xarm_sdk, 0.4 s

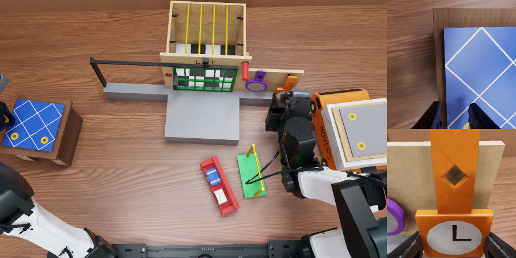R 387 -212 107, 95 -8 -30, -9 -100 0, 51. L 325 483 149, 18 -16 -97, -18 -98 13, 22. Camera 32 31 893, 33 0 -94, -2 -100 0
right.set_servo_cartesian([386.5, -212.4, 107.0, 179.2, -72.8, -4.2])
right.set_gripper_position(465)
left.set_servo_cartesian([325.1, 482.9, 149.3, 172.6, -12.0, -8.9])
left.set_gripper_position(196)

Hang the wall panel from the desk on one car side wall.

right.set_servo_cartesian([390.8, -211.6, 112.7, 179.8, -73.3, -4.3])
right.set_gripper_position(359)
left.set_servo_cartesian([325.2, 482.6, 149.2, 172.6, -12.0, -8.9])
left.set_gripper_position(188)
